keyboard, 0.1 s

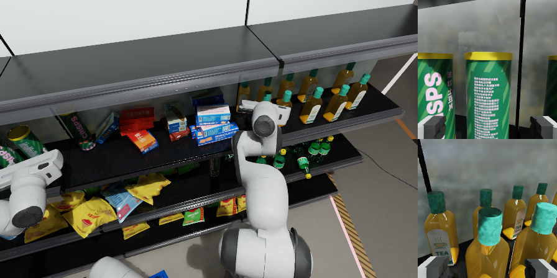R 241 644 759, 23 42 88, 97 0 -26, 66. L -651 654 491, -50 12 86, 86 -1 51, 77. Camera 1248, 0 75 66, 100 1 0

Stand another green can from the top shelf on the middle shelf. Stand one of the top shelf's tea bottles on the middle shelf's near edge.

R> d3 w10 e1 L> a6 w9
